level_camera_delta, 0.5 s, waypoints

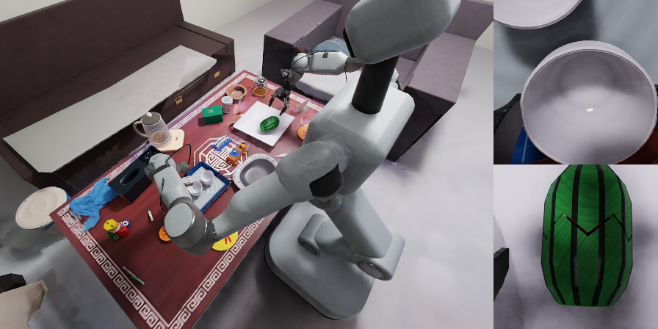R 169 901 1005, -43 84 -34, -62 0 78, 98. L -313 967 450, -1 100 1, 59 1 -80, 70. Camera 1035, 0 83 56, 100 0 0

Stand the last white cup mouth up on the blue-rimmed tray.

R500500500500500500501 L501511500500501500487
